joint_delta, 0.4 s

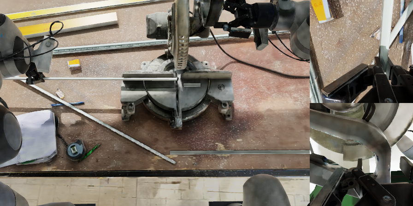R joints 98 -79 -85 -113 13 122 -90, 582 -200 419, 1 100 1, -100 1 1, 65. L joints 12 13 2 -125 -1 137 -74, 540 429 116, -1 -2 -100, -100 3 1, 13. Camera 29 -13 1097, 38 0 -93, -2 -100 0

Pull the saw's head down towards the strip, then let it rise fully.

R509505500505499508498460 L495517502484503539484487
